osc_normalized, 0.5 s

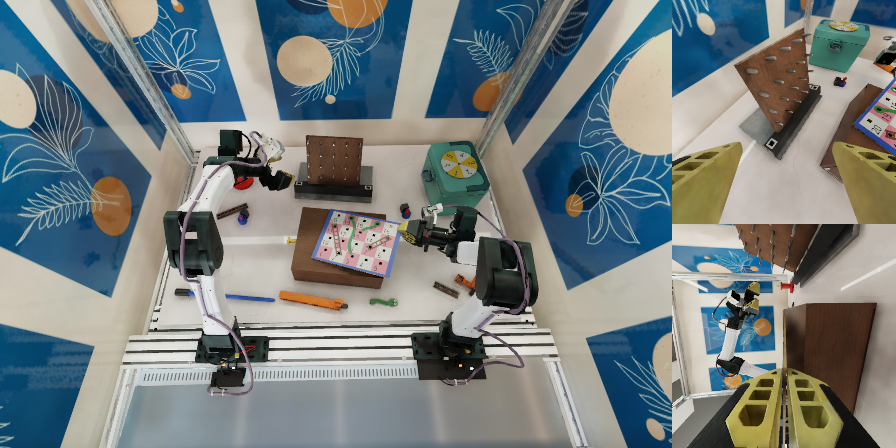R 314 -190 128, 33 94 -13, -4 -12 -99, 3. L 504 161 198, 41 -75 -52, -87 -49 3, 89. Camera -146 7 973, 50 0 -87, -2 -100 -1

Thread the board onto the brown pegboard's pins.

[0.231, 0.034, 0.308, -0.081, -0.403, 0.055, 1.00, 0.000, 0.000, 0.000, 0.000, 0.000, 0.000, -0.94]
